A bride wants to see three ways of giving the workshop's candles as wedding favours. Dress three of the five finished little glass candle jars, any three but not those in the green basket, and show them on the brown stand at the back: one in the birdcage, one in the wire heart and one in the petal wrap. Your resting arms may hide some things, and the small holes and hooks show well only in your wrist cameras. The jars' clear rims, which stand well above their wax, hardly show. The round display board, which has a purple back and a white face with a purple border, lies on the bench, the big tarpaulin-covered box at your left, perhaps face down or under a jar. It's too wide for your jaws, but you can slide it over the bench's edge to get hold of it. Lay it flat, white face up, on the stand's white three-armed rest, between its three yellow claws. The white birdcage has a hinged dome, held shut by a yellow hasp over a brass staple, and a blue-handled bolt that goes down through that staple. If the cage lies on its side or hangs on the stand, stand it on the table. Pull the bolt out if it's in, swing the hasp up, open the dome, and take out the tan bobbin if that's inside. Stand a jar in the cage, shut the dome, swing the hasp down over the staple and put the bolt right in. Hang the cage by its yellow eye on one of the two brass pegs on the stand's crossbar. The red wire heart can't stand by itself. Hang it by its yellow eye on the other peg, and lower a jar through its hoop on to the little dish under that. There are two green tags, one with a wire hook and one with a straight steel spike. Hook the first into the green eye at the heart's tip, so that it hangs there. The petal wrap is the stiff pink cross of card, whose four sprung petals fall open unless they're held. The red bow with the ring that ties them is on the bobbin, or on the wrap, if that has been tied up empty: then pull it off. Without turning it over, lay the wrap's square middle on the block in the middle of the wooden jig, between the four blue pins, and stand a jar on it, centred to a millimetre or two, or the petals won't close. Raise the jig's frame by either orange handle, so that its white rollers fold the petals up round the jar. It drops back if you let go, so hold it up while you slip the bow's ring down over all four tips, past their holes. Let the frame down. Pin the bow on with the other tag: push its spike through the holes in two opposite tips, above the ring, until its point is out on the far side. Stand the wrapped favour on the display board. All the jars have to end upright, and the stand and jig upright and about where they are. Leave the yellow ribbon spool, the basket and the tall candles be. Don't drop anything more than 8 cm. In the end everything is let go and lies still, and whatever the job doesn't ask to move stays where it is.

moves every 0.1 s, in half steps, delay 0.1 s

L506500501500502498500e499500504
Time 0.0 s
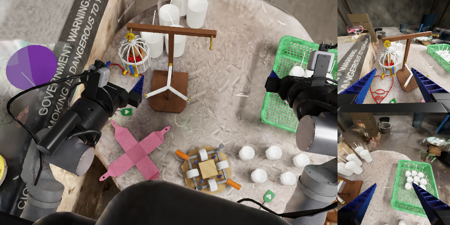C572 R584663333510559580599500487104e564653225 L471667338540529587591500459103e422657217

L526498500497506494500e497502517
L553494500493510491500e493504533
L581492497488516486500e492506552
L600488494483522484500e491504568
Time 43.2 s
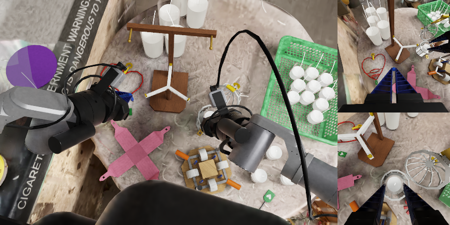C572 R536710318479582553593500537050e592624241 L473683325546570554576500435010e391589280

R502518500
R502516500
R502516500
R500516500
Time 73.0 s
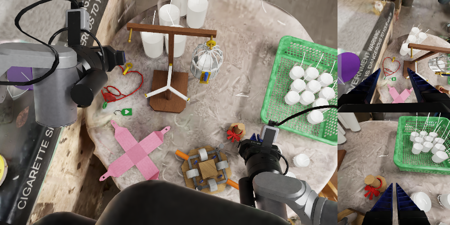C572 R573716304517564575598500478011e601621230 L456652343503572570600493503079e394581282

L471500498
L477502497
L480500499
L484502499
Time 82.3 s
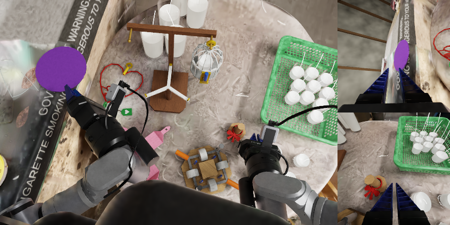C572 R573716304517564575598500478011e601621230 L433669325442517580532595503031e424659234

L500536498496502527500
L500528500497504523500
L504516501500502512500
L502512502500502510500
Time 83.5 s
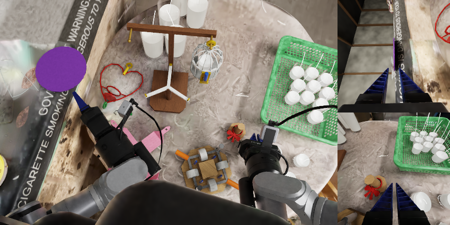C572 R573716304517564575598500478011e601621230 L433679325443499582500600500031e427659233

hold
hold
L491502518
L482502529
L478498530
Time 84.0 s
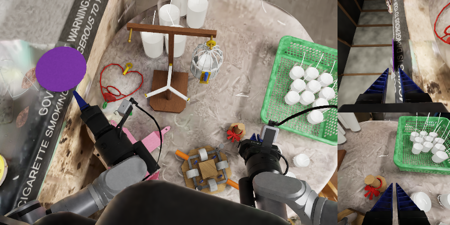C572 R573716304517564575598500478011e601621230 L432680327443500582500600500031e426659234

L488498516
L490498514
L490500516
L491498518
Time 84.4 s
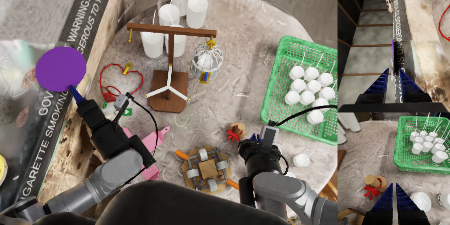C572 R573716304517564575598500478011e601621230 L430680330443500582500600500031e425659236

L492500515
L490500514
L490498514
L492498513
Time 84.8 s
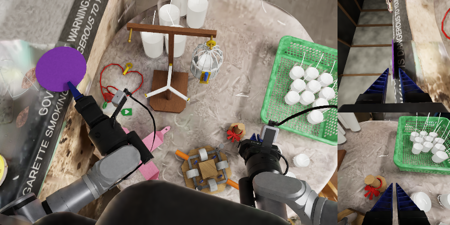C572 R573716304517564575598500478011e601621230 L428680333443500582500600500031e425659238

L495498509502498500469
L496500503502498500469
L498500500500500500483
hold
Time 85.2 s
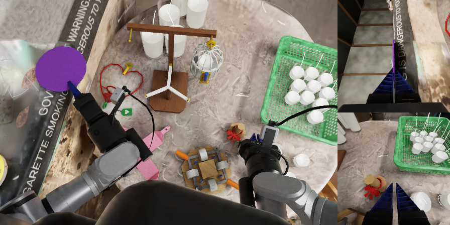C572 R573716304517564575598500478011e601621230 L427680335442499582499600501004e425658239

hold
hold
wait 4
L516476498500504500497
L530452495500508500497
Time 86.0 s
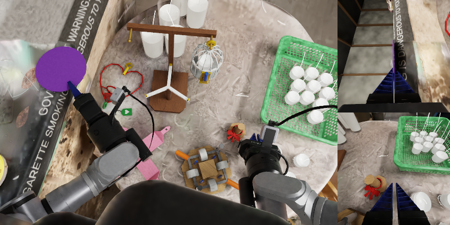C572 R573716304517564575598500478011e601621230 L427679334443500582499600500004e424658238

L548446496504520497497
L556456495504530497497
L558464495502534500497
L554466496502534500497
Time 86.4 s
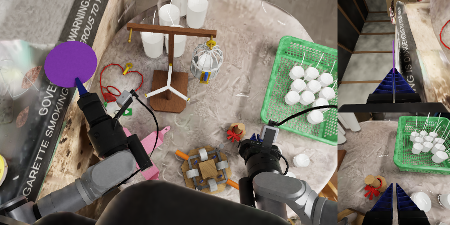C572 R573716304517564575598500478011e601621230 L437671334457500590500600500004e419657235

L554466496502532500497
L554468496502532500497
L546478497499518484497
L534490497495504468497
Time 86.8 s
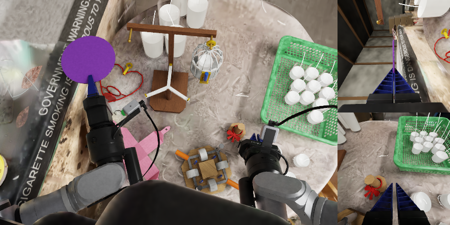C572 R573716304517564575598500478011e601621230 L448666333478501597502600499004e411654234

L534492497494500460497
L530490497494500460497
L526490498497500466497
L522490499498498472497
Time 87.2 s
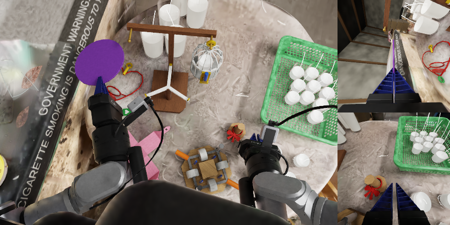C572 R573716304517564575598500478011e601621230 L454666332481513597527596493004e414655233

L522494499496498472497
L522492501495500470497
L524492500495500466497
L526492500496498464497
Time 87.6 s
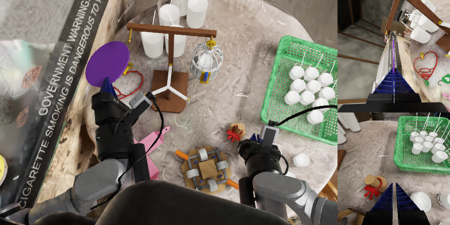C572 R573716304517564575598500478011e601621230 L459667331484521596546588488004e417657232

L530492497494498462497
L530492497494498462497
L524490500497498468497e506502511
L518492501496500474497e499500516
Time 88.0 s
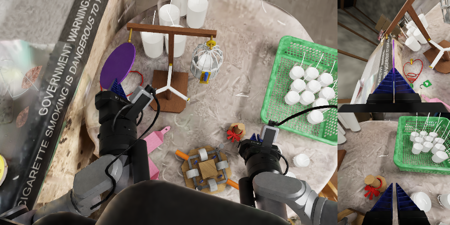C572 R573716304517564575598500478011e601621230 L465667330490530595567572484004e421658231

L516490501497500478497
L514490500499498478497
L518492499498498476497
L518494499496498476497e500500512
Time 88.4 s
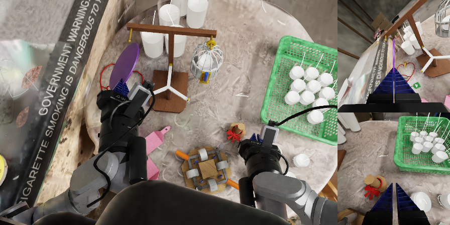C572 R573716304517564575598500478011e601621230 L469667330496534594578560482004e421658232

L518494501496498476497e497498517
L518490501498500476497
L518492501496500476497
L516494501496498476497
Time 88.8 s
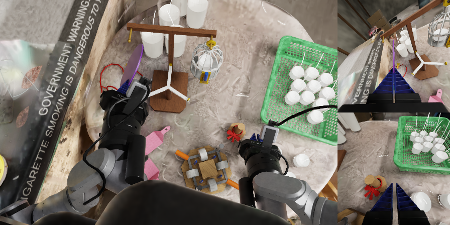C572 R573716304517564575598500478011e601621230 L474667329502539592587545480004e421658234

L518492501498498474497
L518494499496498474497e492498511
L520496499495498470497e490496512
L526492500494500464497
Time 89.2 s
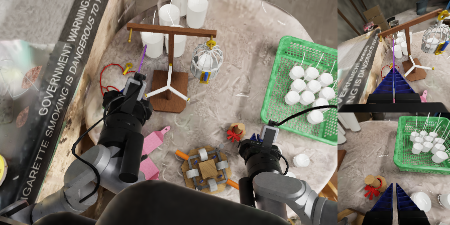C572 R573716304517564575598500478011e601621230 L478667329509542591594526479004e421658233

L526496500492500461497
L522498501494498460497
L520502501494498462497
L518504499492498463497e483494493
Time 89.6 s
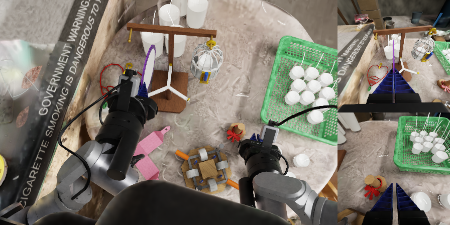C572 R573716304517564575598500478011e601621230 L484667328521543588597498477004e419657232

L516506501492498463497e479492493
L514508502492498465497
L512512500492498463497
L510512500492498463497
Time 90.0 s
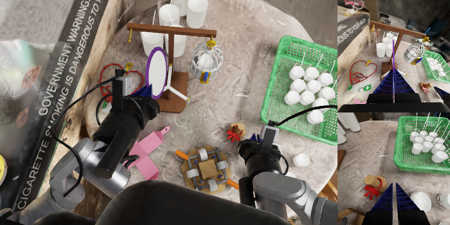C572 R573716304517564575598500478011e601621230 L489669327533541585593469479004e416656229

L506518501492498465497
L507518503492498465497
L504522501492498465497
L502520502492498465497
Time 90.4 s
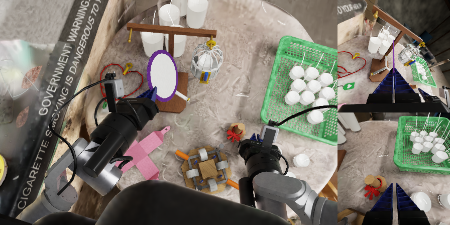C572 R573716304517564575598500478011e601621230 L491672327543535583581444482004e414655224

L500526502492498465497
L501526504493500467497
L498530502490500465497
L496528503492498465497
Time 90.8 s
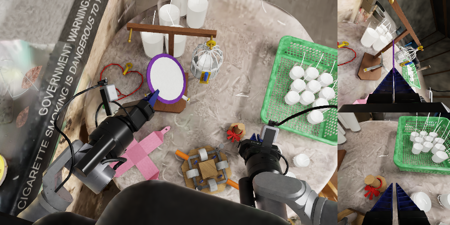C572 R573716304517564575598500478011e601621230 L493677327552527581562423486004e412654221

L496532503492498465497
L498532502492500465497
L498534502492500465497
L500532502490500465497
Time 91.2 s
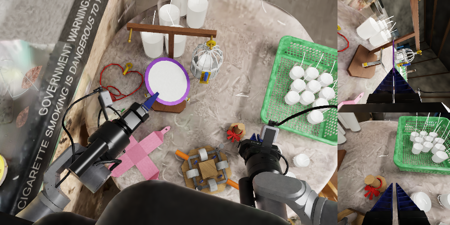C572 R573716304517564575598500478011e601621230 L492683327558517580539408491004e411653221

L500522500495500481497
L500516502498500484497
L504514501496500476497
L504518501495500479497
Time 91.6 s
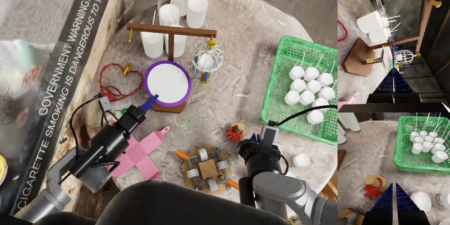C572 R573716304517564575598500478011e601621230 L492687327560510580522403495004e411654224

L502512502496502488497
L502508502498502488497
L502508502498500484497
L504514499495500483497
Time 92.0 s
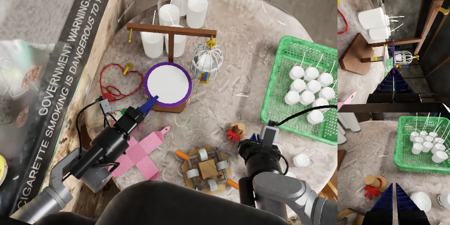C572 R573716304517564575598500478011e601621230 L492690327561505579511401498004e412654227

L506514499497500482497
L504510501498500488497
L504504501
L504496501
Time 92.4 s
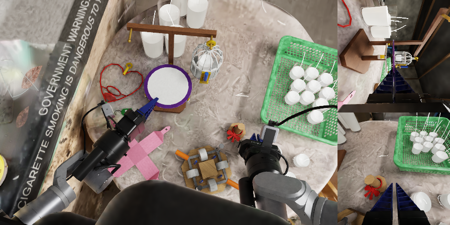C572 R573716304517564575598500478011e601621230 L492693327561501580501400501004e413655229

L504496501
L504496501
L504496501
L504496499
hold
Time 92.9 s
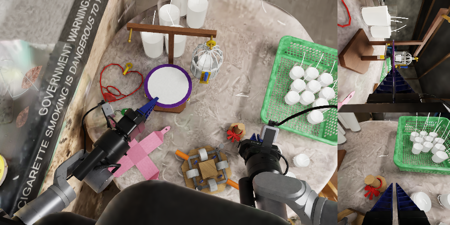C572 R573716304517564575598500478011e601621230 L492692327561501579500400501004e413655229

hold
hold
hold
L499508506
L500516510
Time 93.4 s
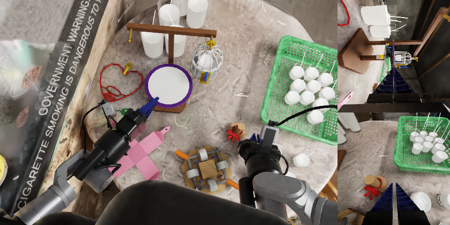C572 R573716304517564575598500478011e601621230 L492692327561501579500400501004e414655230

L500518514
L500516514
L499510508
L498510502
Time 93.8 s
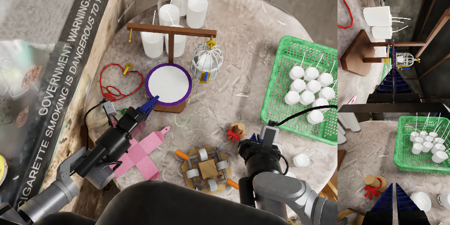C572 R573716304517564575598500478011e601621230 L492696330561501579500400501004e415656233

L500514500
L500512502
L500512502
L500514500
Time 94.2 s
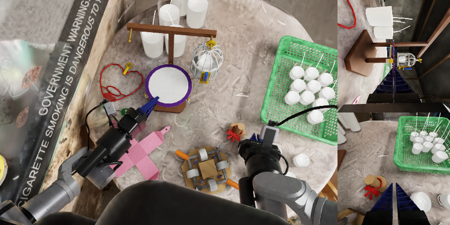C572 R573716304517564575598500478011e601621230 L492698330561501579500400501004e417656234

L500514500
L500510500500500500523
L498508500498500502523
L498502500498500502517
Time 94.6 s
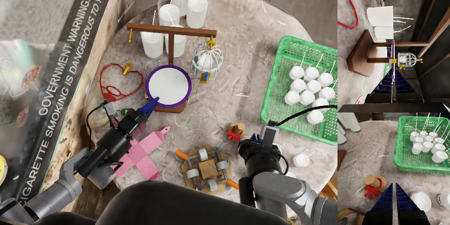C572 R573716304517564575598500478011e601621230 L492700330561500579500400500016e418657235

hold
L496504501
L496504501
hold
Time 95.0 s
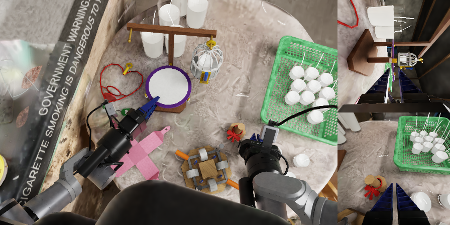C572 R573716304517564575598500478011e601621230 L492700330561501579500400501026e417657234

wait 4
L480500477
L462500453
L454504440
L476500465
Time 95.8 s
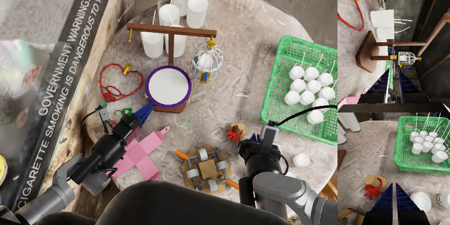C572 R573716304517564575598500478011e601621230 L487700324561501579501400501026e413655230

L494492487500506514500
L504480497502512528500
L502472500503514534500
L504472499501514534500
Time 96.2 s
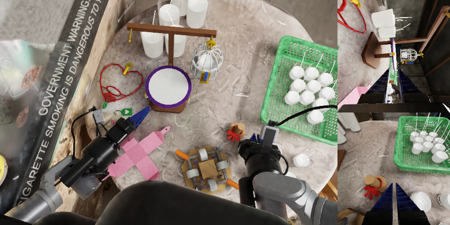C572 R573716304517564575598500478011e601621230 L485699321564510576515401500026e406651227

L502472502501514534500
L502474502501514534500
L498476511503514532500
L497478517503514532500
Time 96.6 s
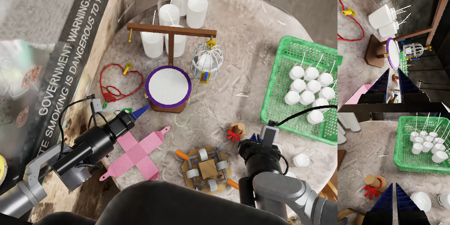C572 R573716304517564575598500478011e601621230 L484695322566527570540408498026e396645231

L492482524501514534520
L491484530501514534520
L486486539501514534512
L485490545501514534500
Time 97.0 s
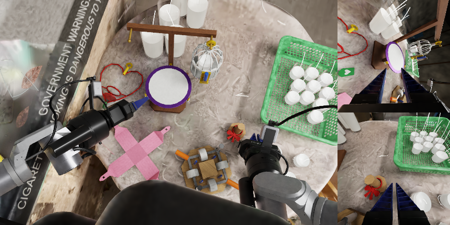C572 R573716304517564575598500478011e601621230 L481692327563544564562422492044e389636244

L478492554502514536500
L475496559502514536500
L474500555503512530500
L479504544502510524500
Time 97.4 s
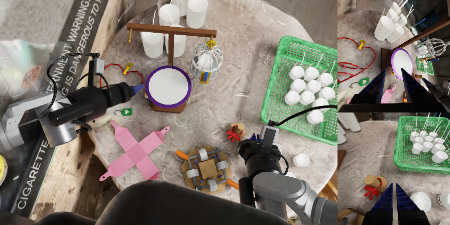C572 R573716304517564575598500478011e601621230 L476691338557558558578439485045e387622263

L480506538499508522500
L482504539501508522500e516474540
L476512550502510528500e527478544
L471524559501510534500
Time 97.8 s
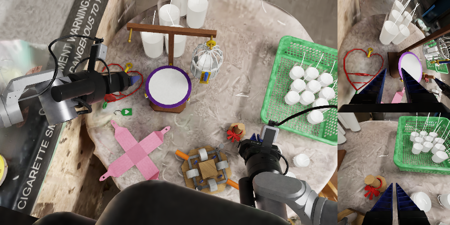C572 R573716304517564575598500478011e601621230 L472693346549568555586454479045e390614273

L483514543501506522500
L486522537501508520500
L476540542498510529500
L485524533501506518500
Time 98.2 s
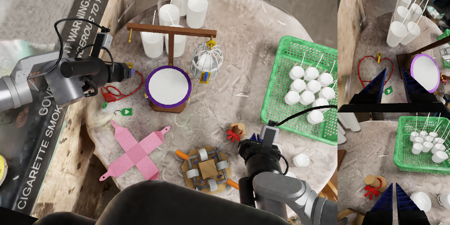C572 R573716304517564575598500478011e601621230 L467698355539576552592472473045e396612281

L489530530501504516500
L485550531499508520500
L488544528501506518500
L486536525502504514500
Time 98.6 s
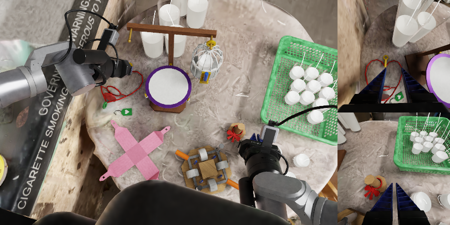C572 R573716304517564575598500478011e601621230 L464706361531581550593484468045e404614286

L491532520500504512500
L491528518500502510500
L494522515500502510500
L496520511499502508500
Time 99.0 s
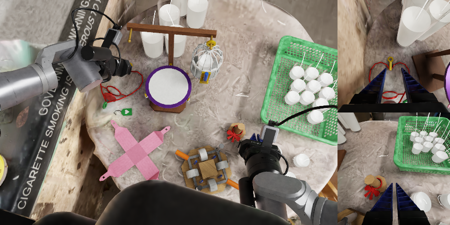C572 R573716304517564575598500478011e601621230 L462712365525583550594493465045e410617288

L500516510501502506500
L497514509
L499512506501502504500
L497512507501502504500
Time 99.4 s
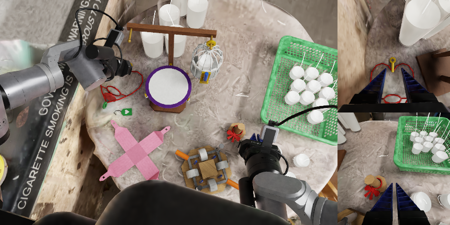C572 R573716304517564575598500478011e601621230 L461715367522584550593497464045e413618289

L499514506499502504500
L499508504
L503502504
hold
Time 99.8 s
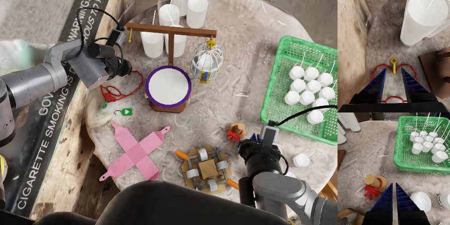C572 R573716304517564575598500478011e601621230 L460717368521585549593499463045e415619290

hold
hold
hold
hold
hold
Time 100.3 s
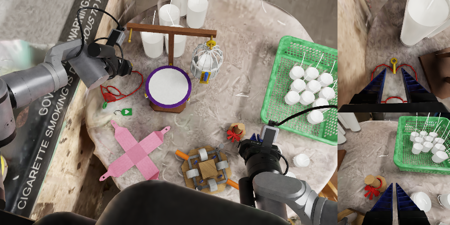C572 R573716304517564575598500478011e601621230 L460717368521585549593499463045e416620290

hold
L506516509
L509530517
L507530519
L498516514
L500512512
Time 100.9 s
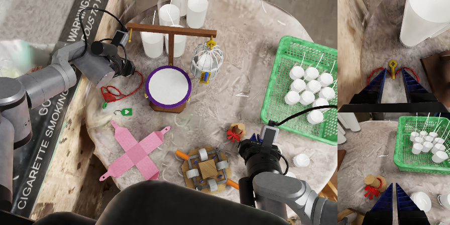C572 R573716304517564575598500478011e601621230 L462722370521585549593499463045e422623290

L502514512
L504514512502500500500
L500510512
L502510510
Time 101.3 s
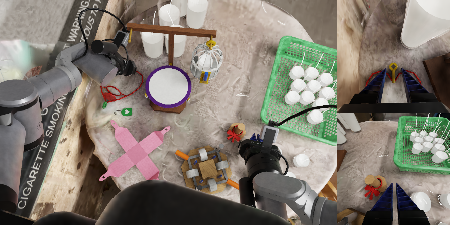C572 R573716304517564575598500478011e601621230 L463725372521585549593499462045e427626290

L504510510
L502510510
L501506508
L499502504500500500470
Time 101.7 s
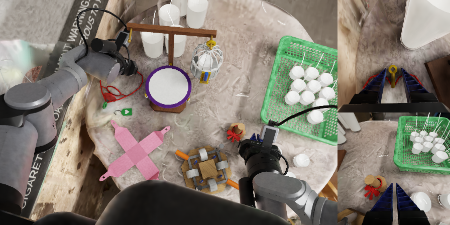C572 R573716304517564575598500478011e601621230 L464727374521584549593499462045e433628290

L498500502500500500470
L498500502500500498481
L500500500500500498491
L498500500500498500491
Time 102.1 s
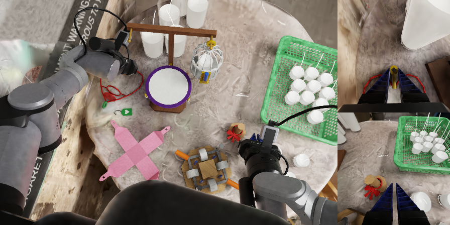C572 R573716304517564575598500478011e601621230 L464727374522584549592499462025e434629289

L498500500500500500491
hold
hold
hold
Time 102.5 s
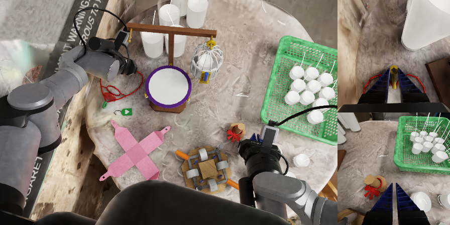C572 R573716304517564575598500478011e601621230 L463727374522584549593498462025e433628290

hold
L496476486
L489454471
L488444461
L497448456
